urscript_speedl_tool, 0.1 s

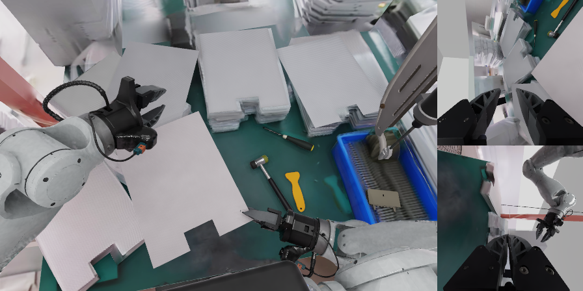R 67 621 113, -95 3 31, -3 -100 1, 2. L -120 448 306, 46 49 74, -20 87 -46, 30. Camera 790, 0 91 41, 100 0 0

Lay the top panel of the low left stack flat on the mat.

speedl(in_tool([-0.001, 0.026, -0.110, -0.08, -0.13, 0.00]), a=5) # right
rq_move(255) # right
speedl(in_tool([0.000, 0.000, 0.000, 0.00, 0.00, 0.00]), a=5) # left
rq_move(158) # left
